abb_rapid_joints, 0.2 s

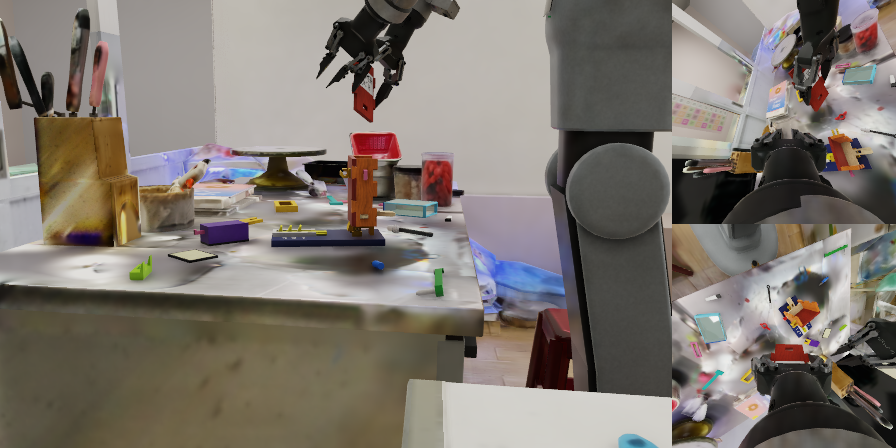R joints -100 -42 63 131 4 -6 -40, 417 -159 260, 43 20 -88, 35 86 37, 87. L joints 116 64 -74 -126 -85 24 -24, 479 -56 294, 62 -48 -62, -73 -9 -68, 22. Camera 256 1110 236, 17 -97 -18, -99 -17 0
T_ROB_R: MoveAbsJ [-100.2,-42.1,62.5,131.2,4.0,-5.8,-40.1], vmax, fine, tool0;
T_ROB_R: g_MoveTo 86.8;
T_ROB_L: MoveAbsJ [116.3,64.4,-74.2,-125.6,-84.8,23.8,-23.8], vmax, fine, tool0;
T_ROB_L: g_MoveTo 22.4;

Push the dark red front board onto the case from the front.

T_ROB_R: MoveAbsJ [-100.4,-42.5,60.4,136.3,-1.7,-7.7,-39.0], vmax, fine, tool0;
T_ROB_R: g_MoveTo 46.0;
T_ROB_L: MoveAbsJ [113.9,65.8,-71.1,-125.6,-80.0,22.7,-20.4], vmax, fine, tool0;
T_ROB_L: g_MoveTo 22.2;
